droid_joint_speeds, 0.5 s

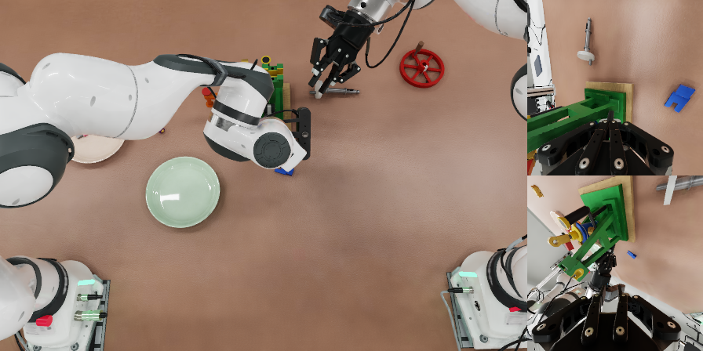R joints 19 35 4 -90 49 87 6, 442 -113 219, -68 55 -49, -24 -79 -57, 30. L joints -40 32 -20 -113 72 140 -24, 411 6 74, 55 0 -83, -83 1 -55, 0. Camera -66 13 1039, 33 1 -94, -2 -100 -2

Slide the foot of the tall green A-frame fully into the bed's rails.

[0.00, 0.00, 0.00, 0.00, 0.00, 0.00, 0.00, 0.67, 0.02, 0.03, 0.01, 0.04, -0.01, 0.01, 0.04, 1.00]
